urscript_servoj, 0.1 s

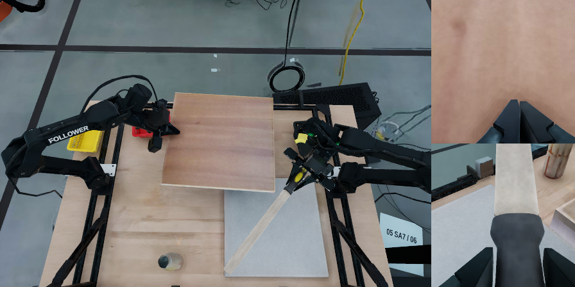R joints -26 49 36 -41 -61 -58, -52 -228 214, -66 63 -41, 65 75 10, 25. L joints 36 68 53 -31 26 24, 129 156 218, 1 -76 -65, -100 -1 0, 0. Camera -274 12 1025, 41 1 -91, 2 -100 0
servoj([-0.4578, 0.8541, 0.6242, -0.7218, -1.0670, -1.0144]) # right
rq_move(174) # right
servoj([0.6262, 1.1847, 0.9186, -0.5361, 0.4574, 0.4254]) # left
rq_move(255) # left

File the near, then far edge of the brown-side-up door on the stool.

servoj([-0.4762, 1.0094, 0.8267, -0.7905, -1.0517, -1.0638]) # right
rq_move(255) # right
servoj([0.6215, 1.1900, 0.9221, -0.5489, 0.4457, 0.4152]) # left
